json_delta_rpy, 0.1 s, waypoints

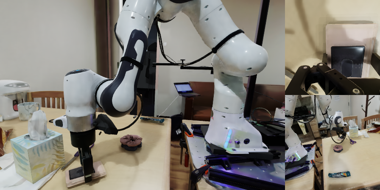R 504 217 12, 0 0 -100, -61 79 0, 77. Camera 251 629 387, 15 -96 -22, -99 -16 2

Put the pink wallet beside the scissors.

{"arm": {"position": {"x": 1.3, "y": 2.5, "z": -0.8}, "rotation": {"roll": -0.1, "pitch": -0.6, "yaw": -0.6}, "grip": 0.42}}
